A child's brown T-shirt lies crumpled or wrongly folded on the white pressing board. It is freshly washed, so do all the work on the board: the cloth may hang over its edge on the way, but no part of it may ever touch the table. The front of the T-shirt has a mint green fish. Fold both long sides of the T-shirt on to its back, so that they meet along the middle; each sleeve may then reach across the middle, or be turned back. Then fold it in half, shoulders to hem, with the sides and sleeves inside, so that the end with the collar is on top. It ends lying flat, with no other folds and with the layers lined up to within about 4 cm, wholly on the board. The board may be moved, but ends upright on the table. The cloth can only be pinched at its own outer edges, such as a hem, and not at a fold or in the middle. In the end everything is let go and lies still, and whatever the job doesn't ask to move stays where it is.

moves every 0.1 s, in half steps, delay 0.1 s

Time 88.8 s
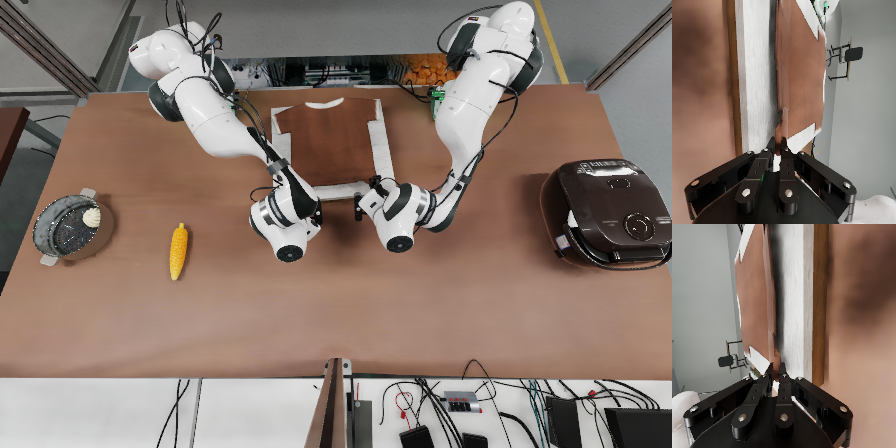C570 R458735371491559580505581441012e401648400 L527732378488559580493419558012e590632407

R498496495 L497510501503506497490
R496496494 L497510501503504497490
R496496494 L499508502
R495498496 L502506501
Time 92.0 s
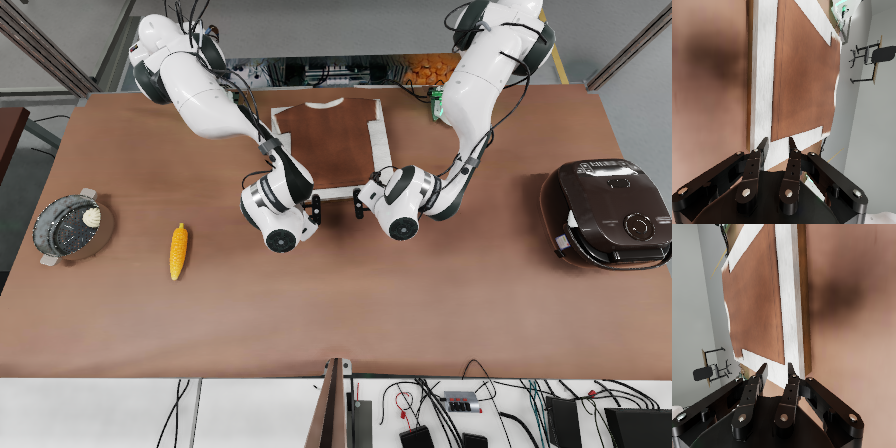C570 R460725363496574567500567426035e398634406 L527725373489573567483432571036e592620415

R470444572477546515500 L511444556476456480500
R471450581478548513500 L508446563478454481500
R473454586478550513500 L505448569479452483500
R470468598479548511500 L504460579480452486500
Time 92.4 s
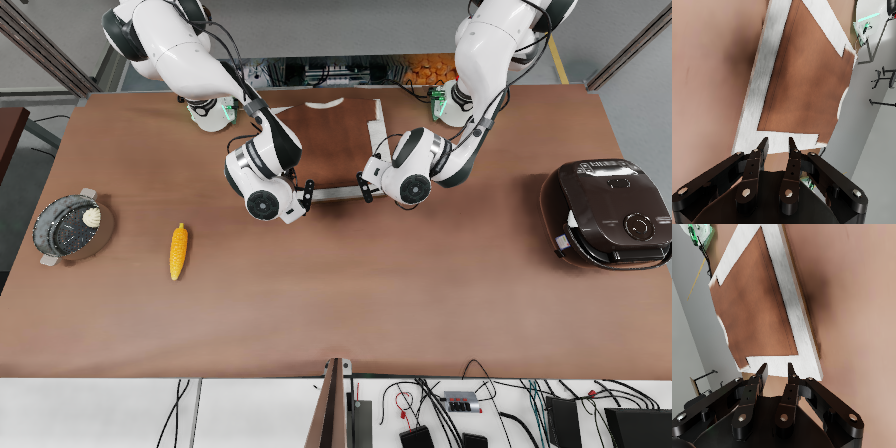C570 R456716369501582557479556420035e391614420 L529716380487582556461444573036e598605430

R469478608479546509500 L505470588479454488500
R474490595484538507500 L501482575484462492500
R470496598485536505500 L499486579486464492500
R471500596485538505500 L497488580486464492500
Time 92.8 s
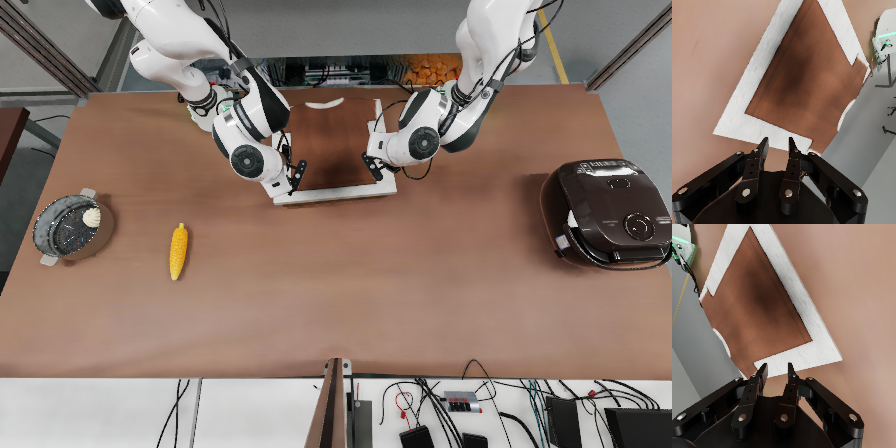C570 R452711381505588547460545420035e383601435 L531713392485588544442456569036e605595446

R477502587485536505500 L491488572487466495500
R474500593483536504500 L491486578485466494500
R475496598483538506500 L493482583485464494500
R476496589483534504500 L493480574487466495500
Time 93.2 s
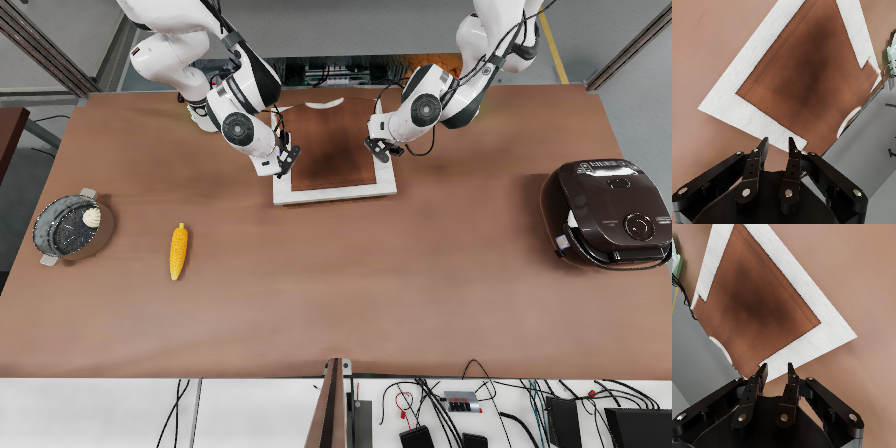C570 R449711393507591540446537425035e374595448 L533713404486592536430465562036e612591459

R474494595481534505500 L493478579485466494500
R470494593480536507500 L494478581483464493500
R471496585480532507500 L493480572484466496500
R467496586480534507500 L494478577483466493500
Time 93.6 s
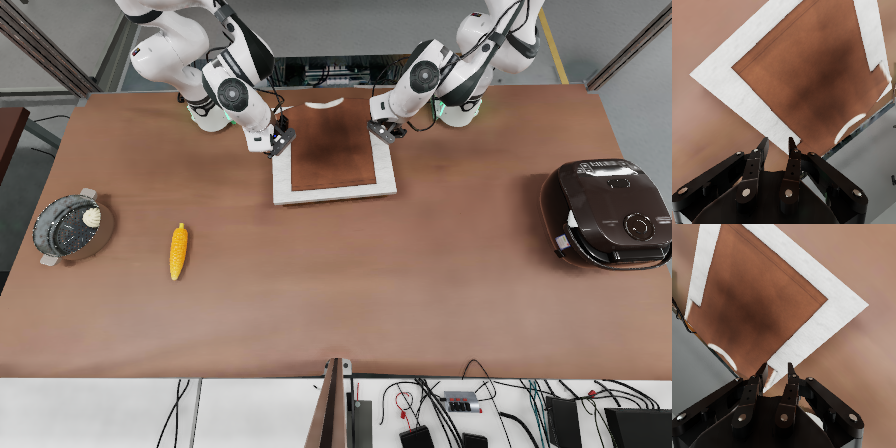C570 R446710406508594532433529432035e365592460 L534712417487595528418474551036e619590471

R465496585477534508500 L495476580483466493500
R467498575478532507500 L492476570484468496500
R463498578477532508500 L493474574483468495500
R462496580475534510500 L493474579483466495500
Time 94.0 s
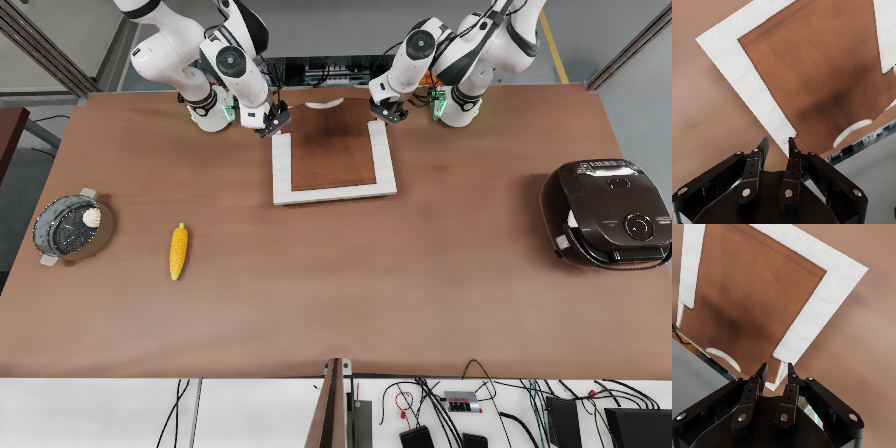C570 R443709419507597524422521441035e356592473 L536712429491598519410484540036e626591483

R464498570477532508500 L491474574484470496500
R465496572476532508500 L490472580484468496500
R465496568476532506500 L488472579486470497500
R466498564478532507500 L488472579488472498500
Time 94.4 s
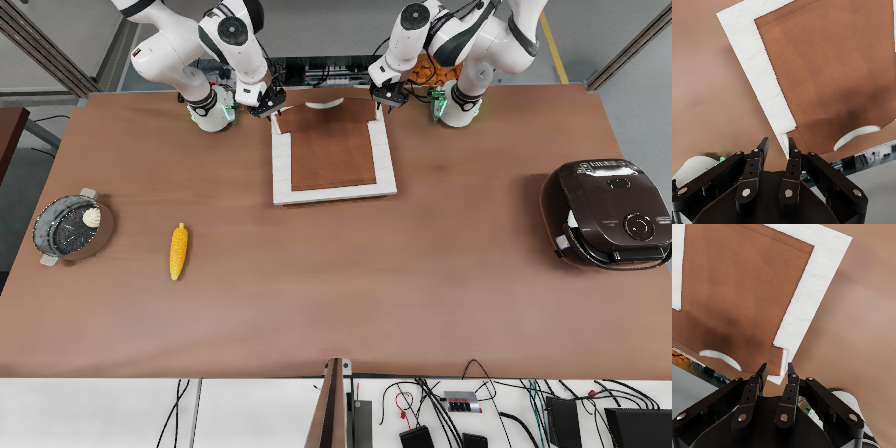C570 R439708431504599515413511452035e347595485 L537711440495599509404493526036e632594494

R474498546484524502500 L487472561494480500500
R476498540487520501500 L487472555496482500500
R479498537489520500500 L484472552497484501500
R483498538491520501500 L483474554499484502500
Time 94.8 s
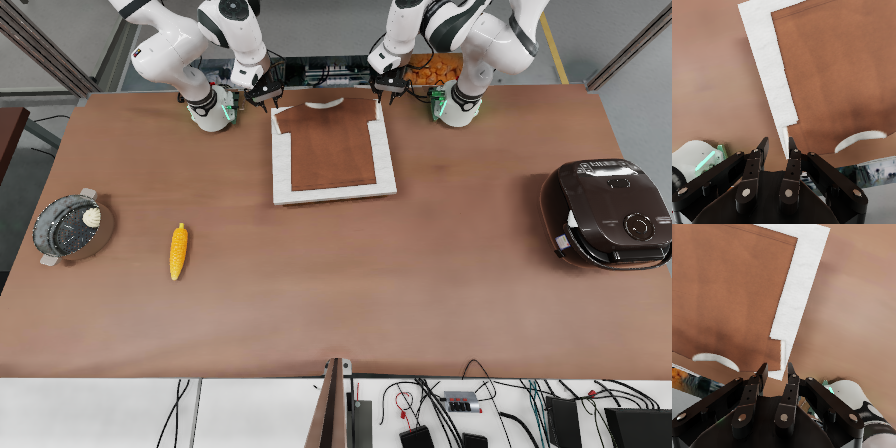C570 R436708438501600506408504461035e339599494 L539710447499600502401499516036e637597500

R484500535493516502500 L482474553501488503500
R486500531494514500500 L480474550501490503500
R488500525494514500500 L479474548502490505500
R489500524494514498500 L477474547502492505500
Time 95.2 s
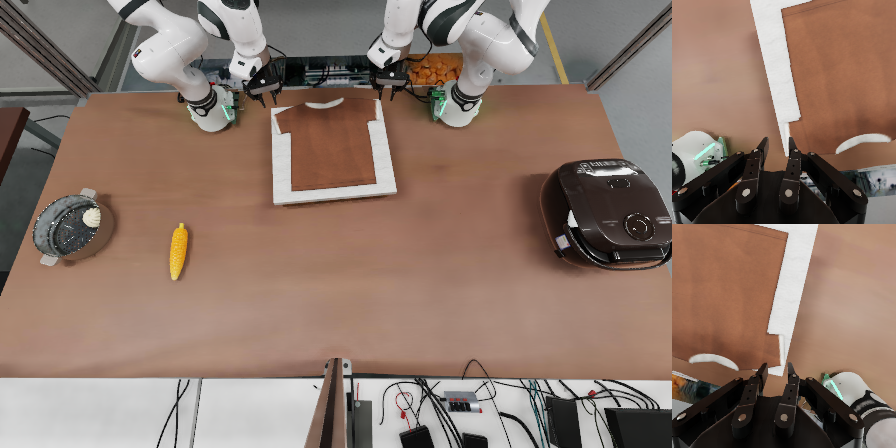C570 R434708442500600503406501467035e336602498 L539710451502600499400502509036e638598503

R489500524496512499500 L477474547502492505500
R489500524496512499500 L479474548503492503500
R490500520496510499500 L479474543504494506500
R492500514496508499500 L477474538506496507500
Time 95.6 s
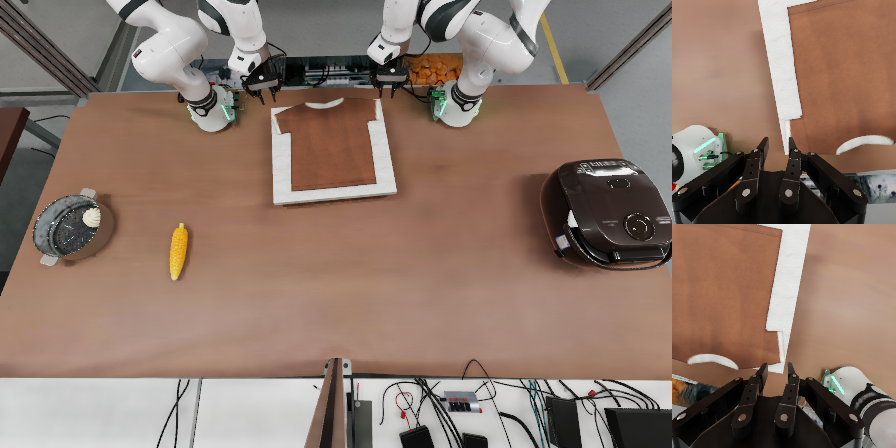C570 R433707445499600501404499470035e334603500 L540710454503600497400504505036e639599505

R495502509497506497500 L474472533506498507500
R495502507499506497500 L475474531506500507500
R496502505499506497500 L475474531506500507500
R496502505499506497500e492516525 L475474531506500507500
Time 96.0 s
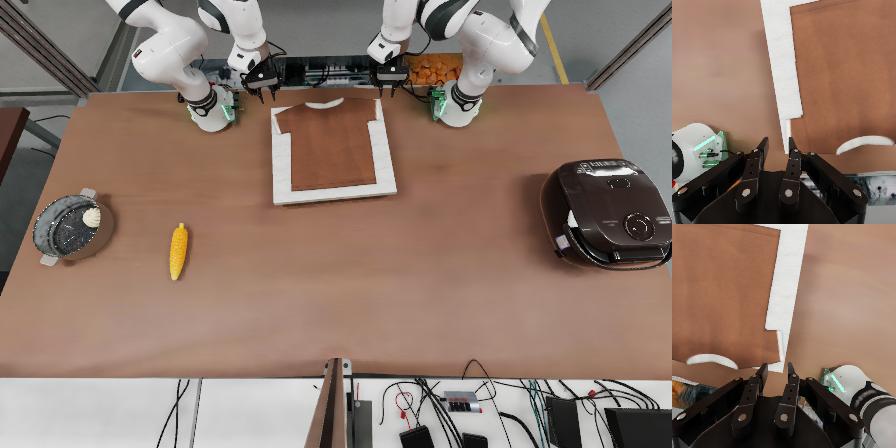C570 R433707446498600500404498471035e333604501 L540710454504600496400504504036e640600505

R497502503e492516525 L476476527506500507500
R496500499 L483480517
R496498494 L490488509
R497498492 L497496501
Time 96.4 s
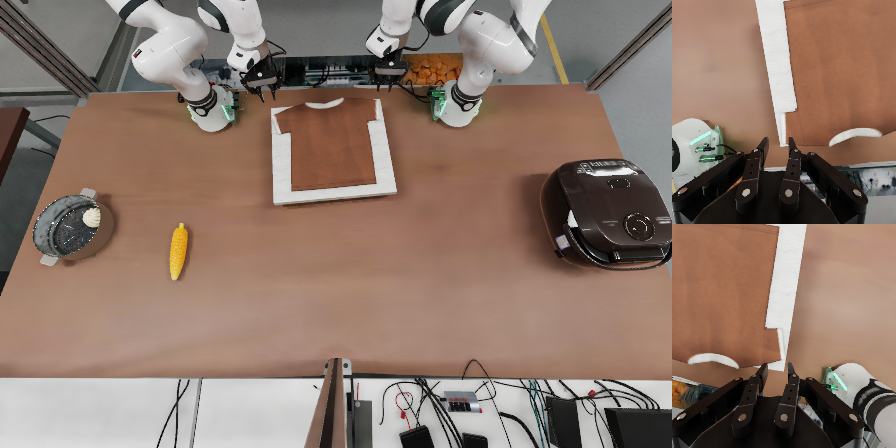C570 R432708447499600500404499473035e332605503 L537707458501600498400501505036e641600506

R500498496
hold
hold
hold
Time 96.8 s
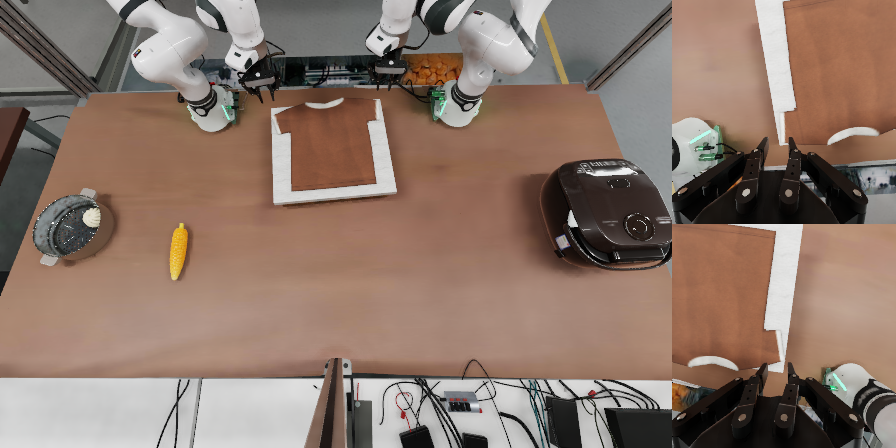C570 R432707446500600499403499475035e332606504 L537707458500600499400500504036e641600506

L500504500
L500504500
L500504500
L500504500
L500504500
L500504500
R505522493 L499526497
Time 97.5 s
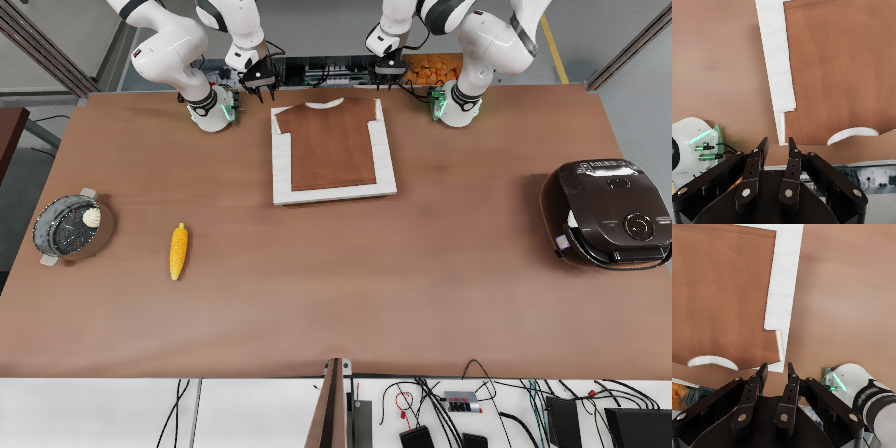C570 R432707446500600499403499474035e332606504 L537706458500600499400500504036e641600506

R507542488502496501500 L500548496
R510562480 L497568492
R512578475503496499500 L490580492500500500500
R511586472 L488582491
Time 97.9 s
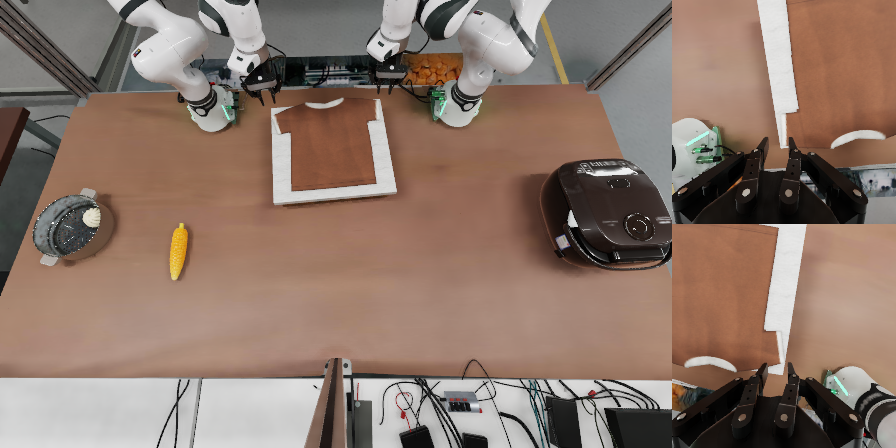C570 R433711445500600499404500472035e335604503 L538712457501600499400501503036e639599504

R511586472502496501500 L487582490502498501500
R510584474 L485580488
R511582476502496501500 L486580486
R509562482 L487558489
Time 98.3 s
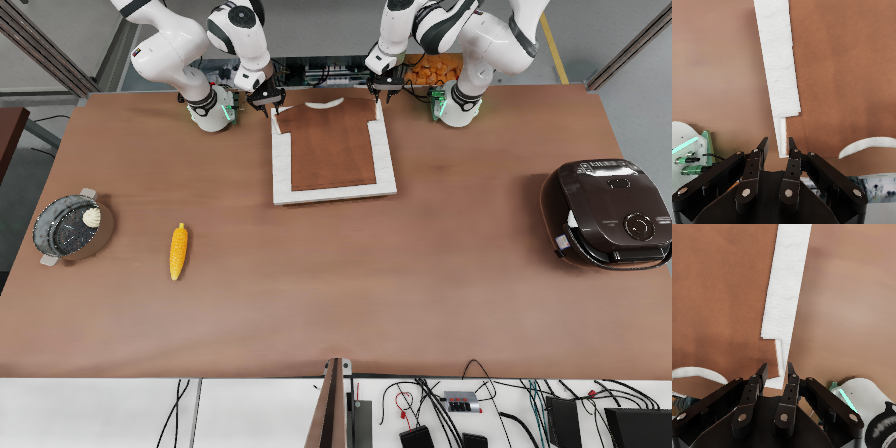C570 R434722441500600500404500471035e343599497 L538723457501600499400501503036e633596500

R508556486 L489554489
R506552485e550482466 L487548490500496500500
R506546485499496497500 L489546489
R504544489 L489542489
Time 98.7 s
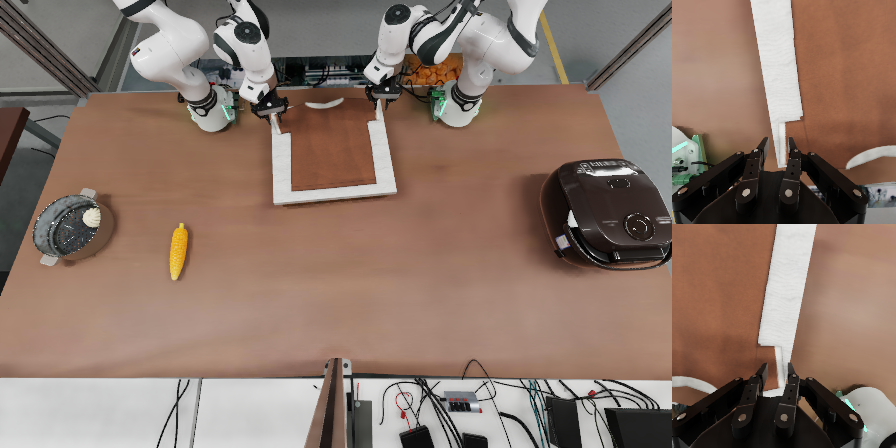C570 R435729439499600502405500470035e351596491 L537729456501600500400501503036e626594495

R501540492 L490538492
R500538496 L490534492
R499530497 L492526493
R498528499 L493524491
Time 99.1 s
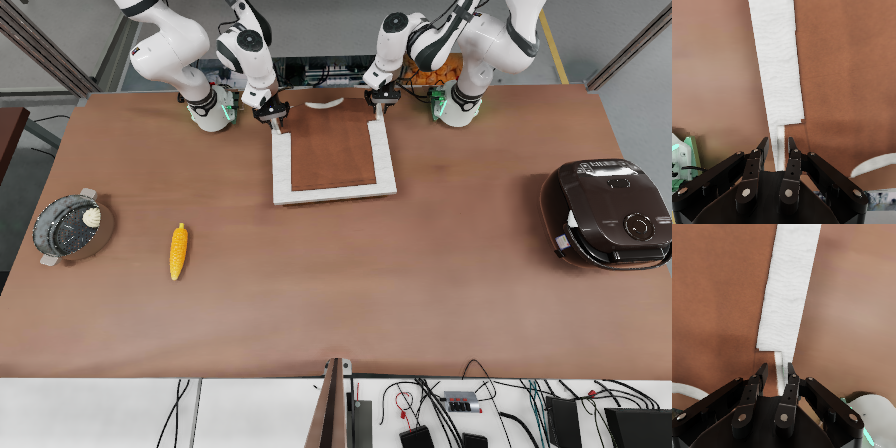C570 R435734438500600502405500469035e356594488 L537735456501600501400501501036e621592491

R498528499 L493524491
R499530497 L494524489
R497530497 L494524489
R496524499 L494520489
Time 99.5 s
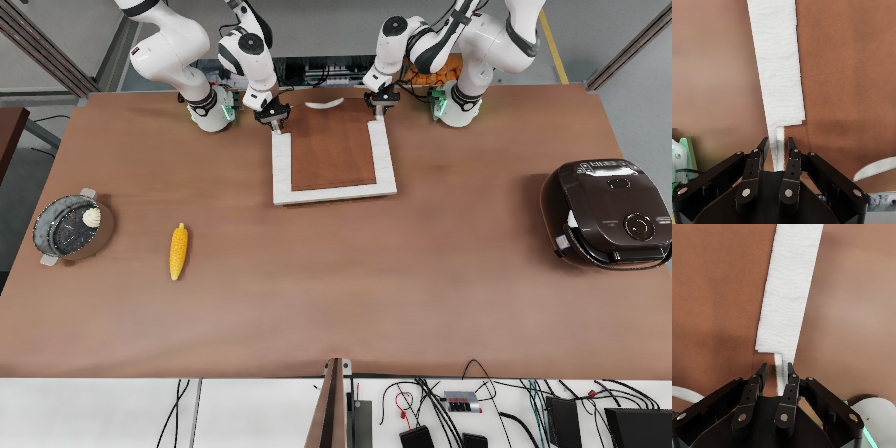C570 R436736438500600502405500469035e358594486 L537737456501600502400501501036e619592489

R496518499 L494514489
R496514499 L494510489
R499512497 L494508489
R499512497 L492506488
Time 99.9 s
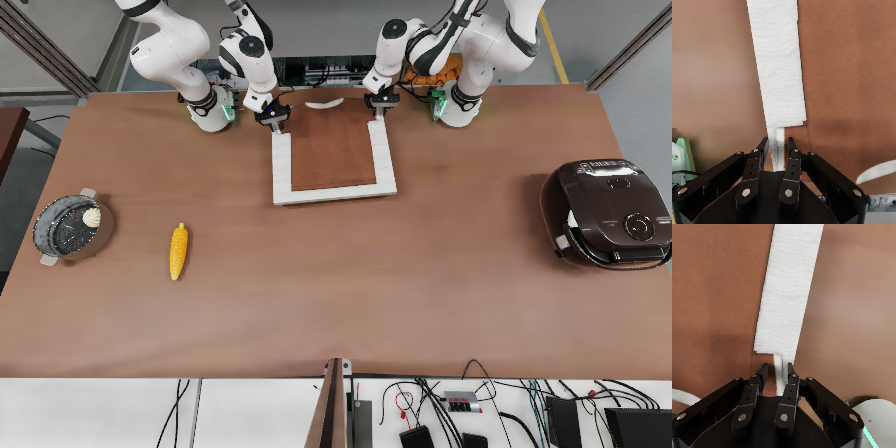C570 R435737438500600502405500469035e359593484 L537738456501600502400501501036e617592488

R496510499 L492506488
R496508500 L495506492
R497504501 L496504494
L496502499
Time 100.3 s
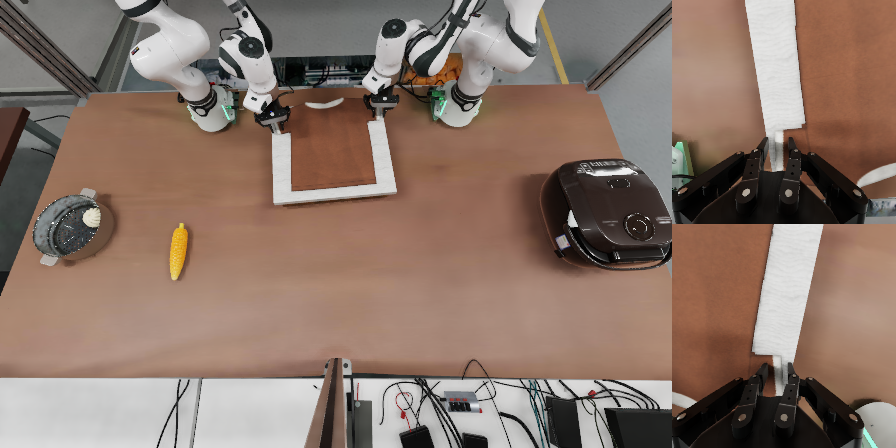C570 R435739438500600501405500469035e360593484 L536739455501600500400501501036e616592488

hold
hold
hold
hold
hold
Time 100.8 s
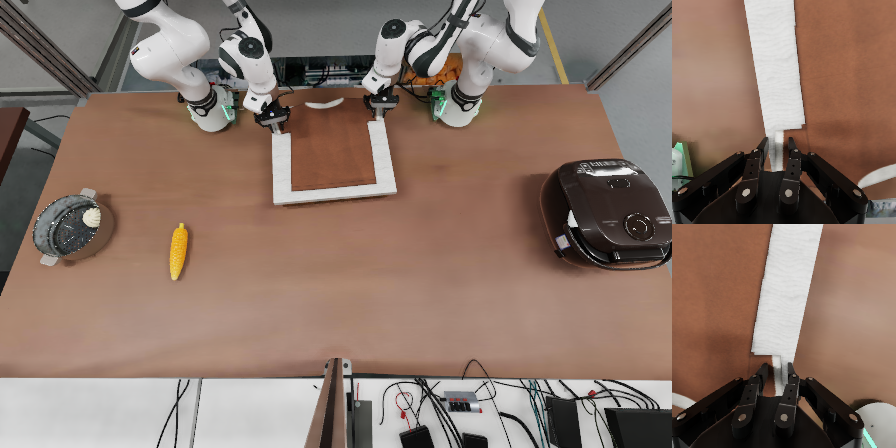C570 R435739438500600501405500469035e360593484 L536739455501600500400501501036e616592487

hold
hold
hold
hold
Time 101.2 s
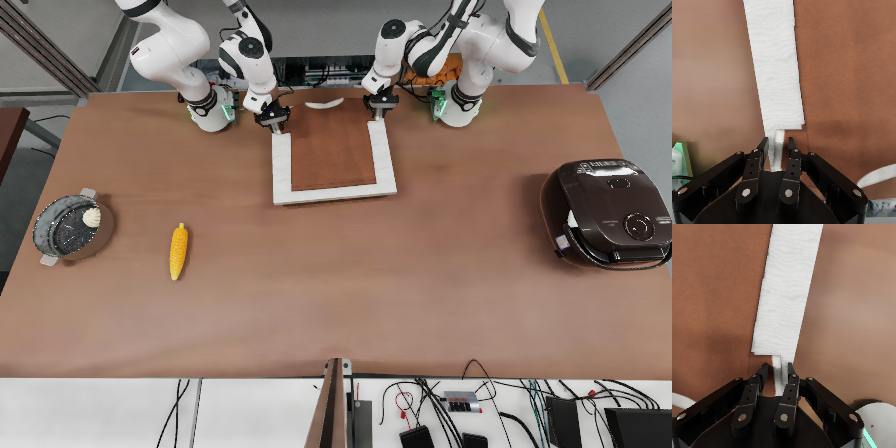C570 R435739438500600501405500469035e360593484 L536739455501600500400501501036e616592487

hold
hold
hold
hold
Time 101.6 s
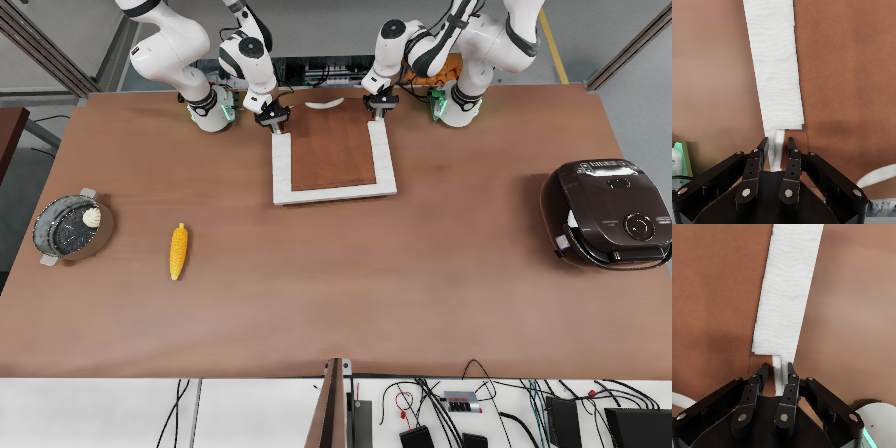C570 R435739438500600501405500468035e360593484 L536739455501600500400501501036e616592487

hold
hold
hold
hold
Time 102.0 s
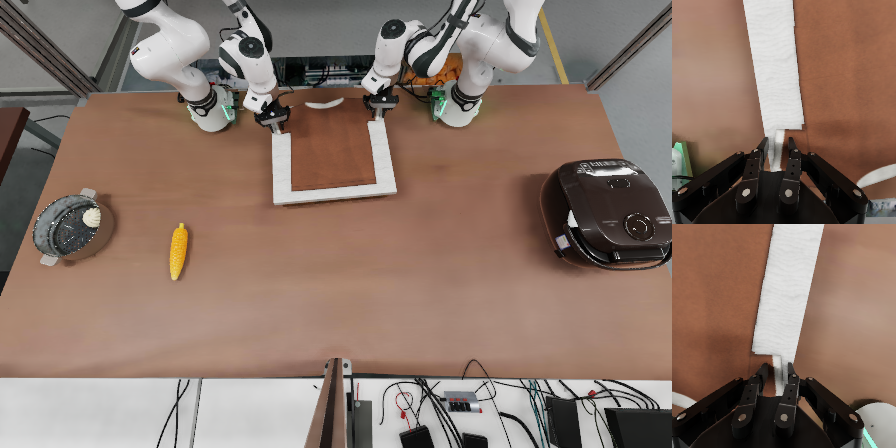C570 R435739438500600501405500468035e360593484 L536739455501600500400501501036e616592487

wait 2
R501498498500502500464 L500500500502500501464
R501498498500502500464 L500500500502500501464
R501498498500502500465 L500500500502500501464
R500500500500500500482 L506502500501500498481
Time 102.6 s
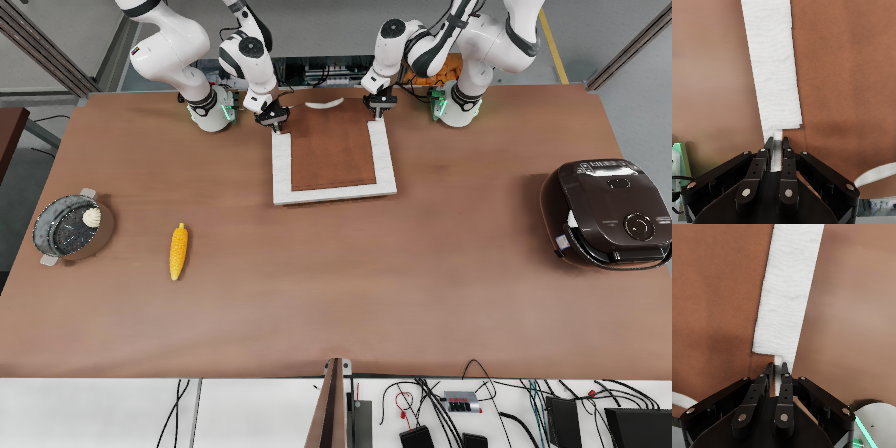C570 R435739438500600501405501468015e360593484 L535739455500600500400500501016e616592487

R500500500500500500488 L504502501500500500488
R500500500500500500488 L504502501500500500488
R500500500500500500488 L504502501500500500488
L504502501
L504502501
L504502501
L504502500
L504502500
L504502500
L504502500
L504502500
L504502500
L504502501
L504502501
L504500501
L504500501
L504500501
L504500501
L504500501
L504500501
R510462502507504503490 L504500500
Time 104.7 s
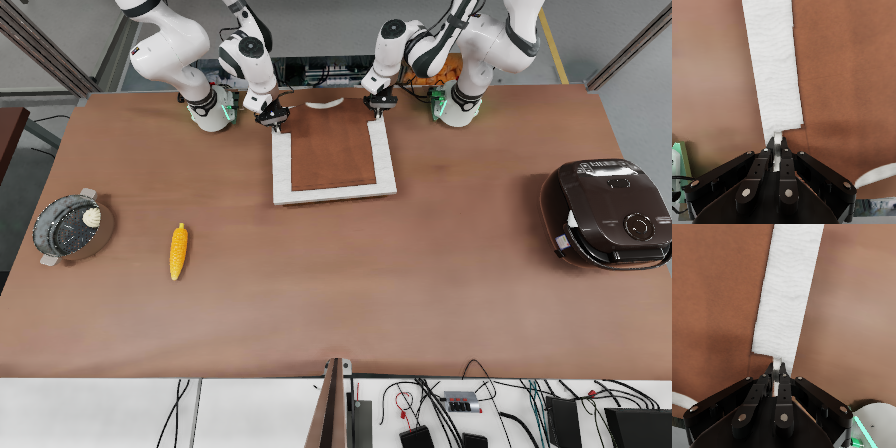C570 R435739438500600501405501469012e359593484 L535739455500600500400500501012e616592487

R520422504516508504490 L504500500
R533388504521512506490 L504500500
R544364502522512504490
R555364502518514503490
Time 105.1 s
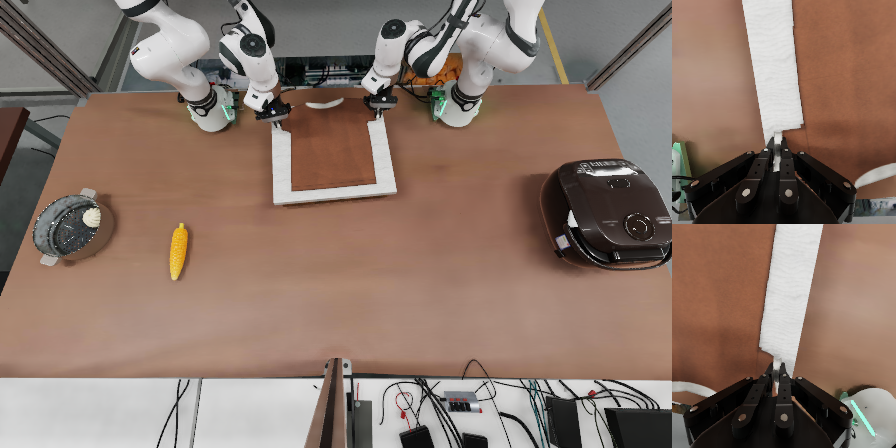C570 R438730439498600509404501472011e357594485 L535739455500600500400500501012e616592487

R561374502513516505490
R568388503510516506490
R574396503508516507490
R578416498506514507490
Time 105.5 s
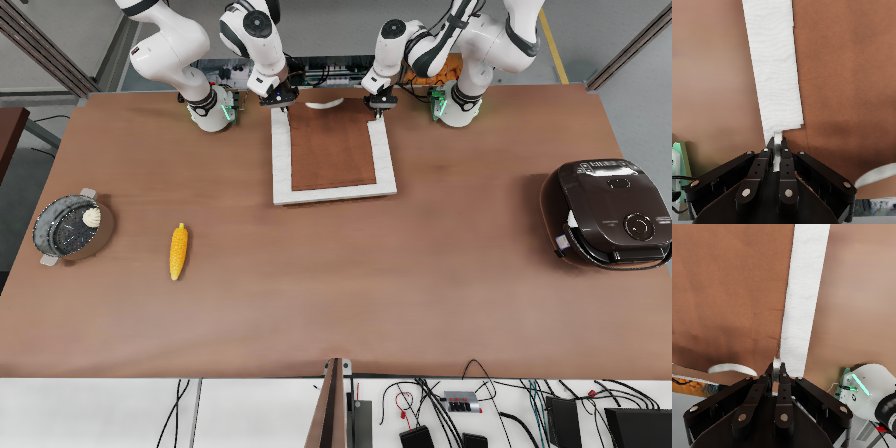C570 R448711442500599517402503479012e355594486 L535739455500600500400500501012e616592487

R581436497503510508490
R573460494503506510490
R579474496505506510490
R586480495505504510490
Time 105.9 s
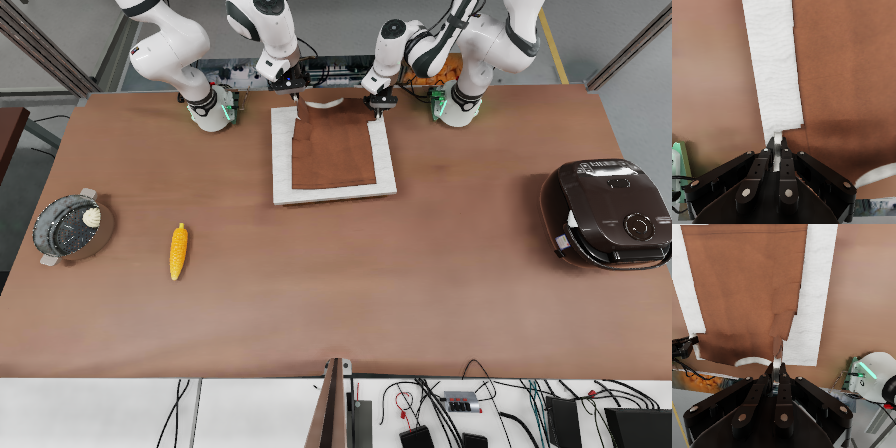C570 R459700443502598518401504485012e357593484 L535739455500600500400500501012e616592487

R581484495503504508490
R588498495503502508490
R589510496503502508490
R586518495502502507490
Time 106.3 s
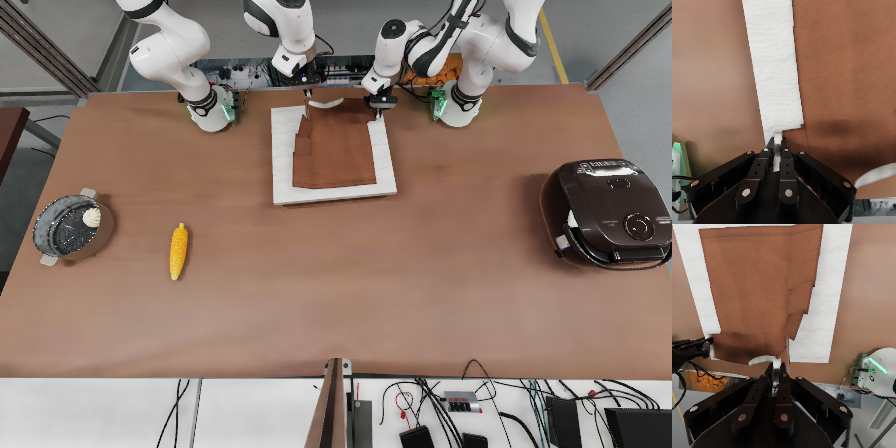C570 R471697445500598518401503487012e366592476 L535739455500600500400500501012e616592487

R590534494
R591548492
R582552493
R567568494
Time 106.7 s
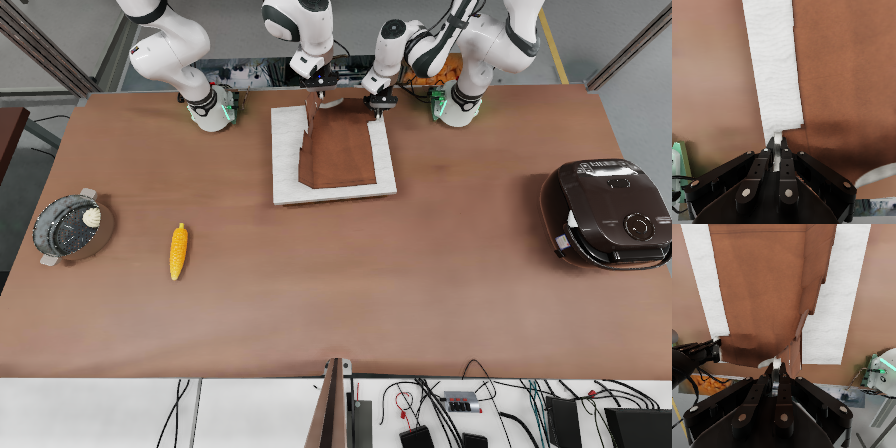C570 R481700446499598518401501487012e374593467 L535739455500600500400500501012e616592487

R552582494504498501490
R537572493
R505572493500494500490
R478568491497490501490
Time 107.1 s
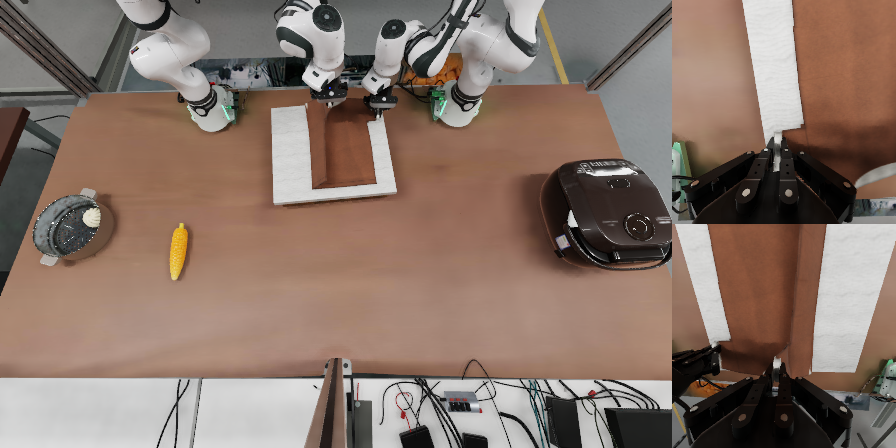C570 R488710445498598519401501487012e382595457 L536739455500600500400500501012e616592487

R463560490496488500490
R447562488490482498490
R442558484486480497490
R439554480484478496490
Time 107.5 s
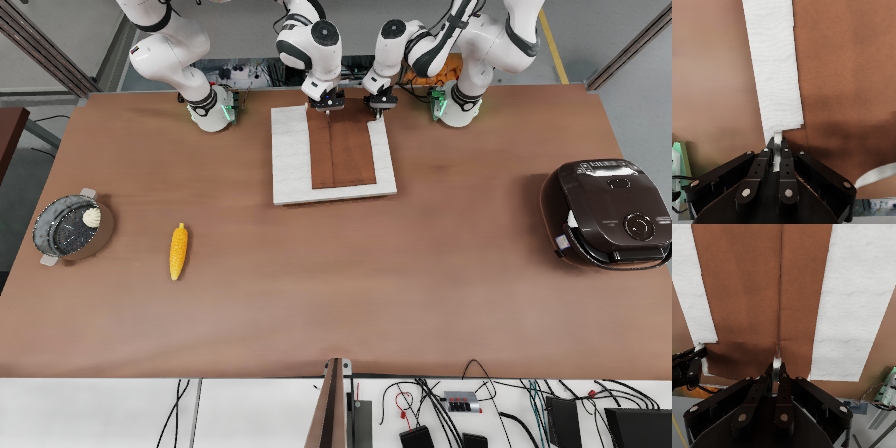C570 R485720446497598520401501483012e384596455 L536739455500600500400500501012e616592487

R442542479484480496490
R450532479484484496490
R459526480482486497490
R467522481484488498490
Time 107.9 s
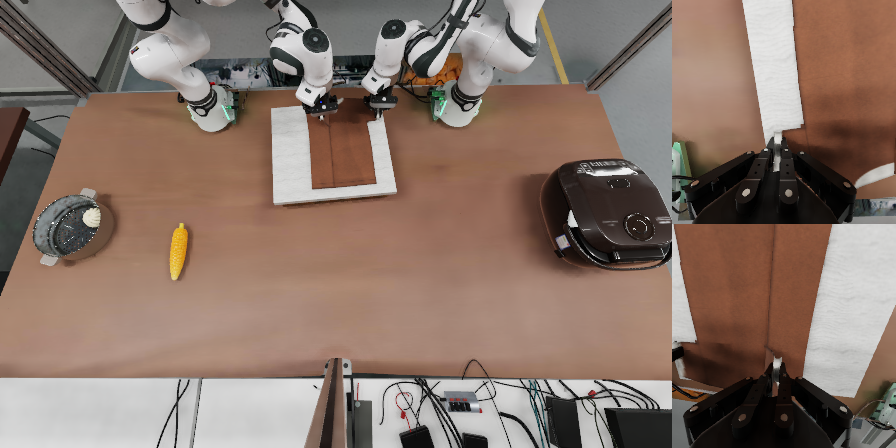C570 R479727445498599516403502477012e383595456 L536739455500600500400500501012e616592487

R472520485486490497490
R476518489488490498490
R478516489488490498490
R478516489487490499490
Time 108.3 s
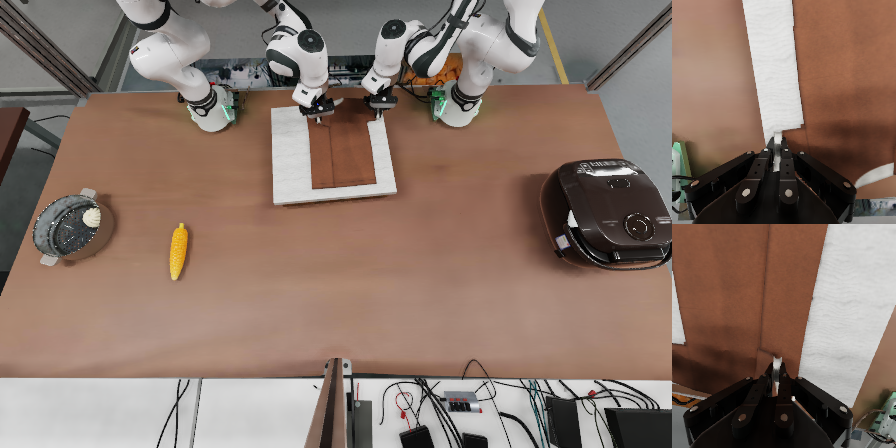C570 R476731444498599511403501474012e382595457 L536739455500600500400500501012e616592487

R478514489486490497490
R482510491488492498490
R486504492490494498490
R488500493492494499490
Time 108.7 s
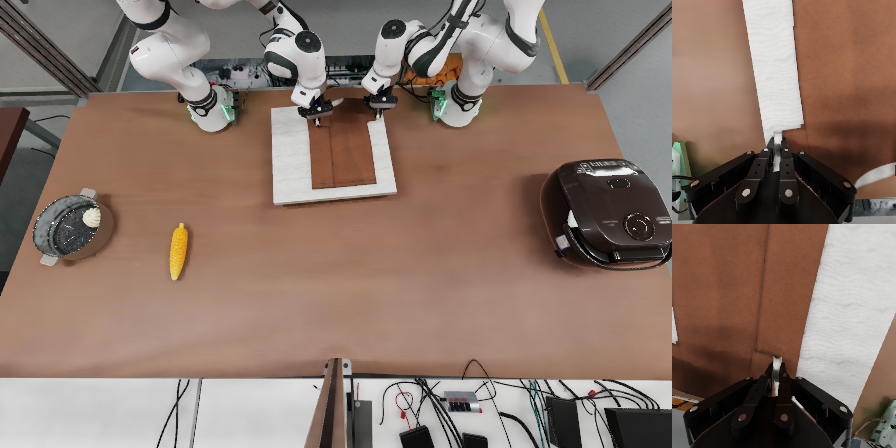C570 R474733444499600509404502472012e382595458 L536739455500600500400500501012e616592487

R490498492494496500490
R490498492494496500490
R490498492494496500490
R490498492494496500490
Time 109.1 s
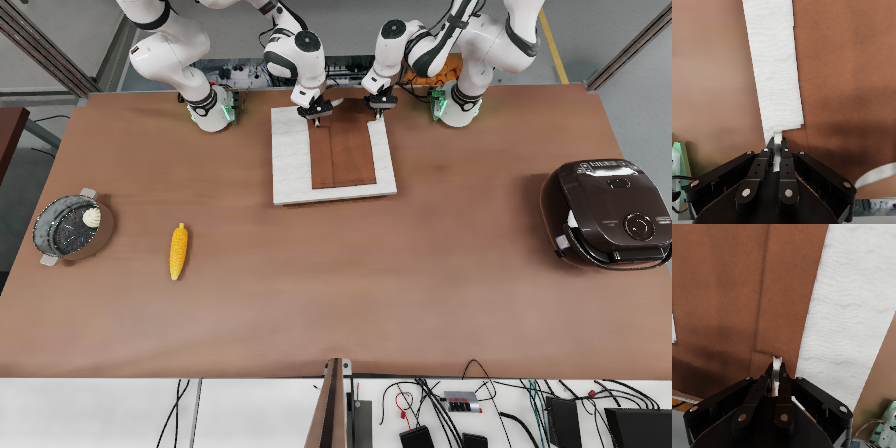C570 R474733443499600508404501471012e381595458 L536739455500600500400500501012e616592487

R491498495
R495498496
R498498495
R500500496
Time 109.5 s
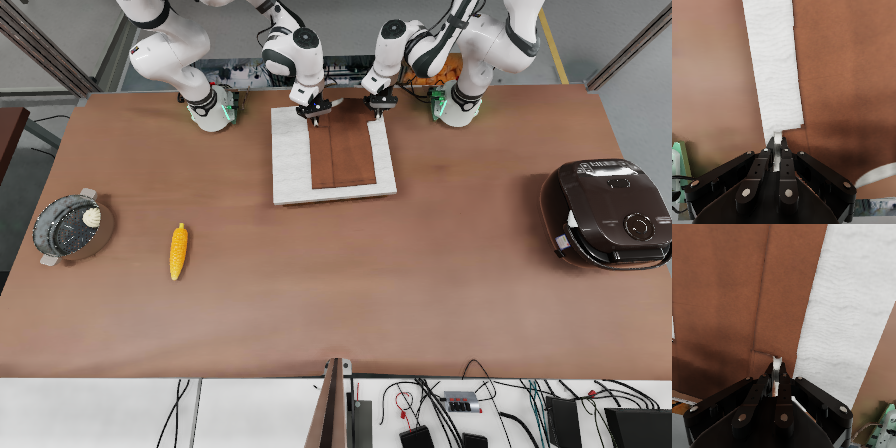C570 R473733443499600505405501469012e380594459 L536739455500600500400500501012e616592487

R501502496
hold
hold
R503502503
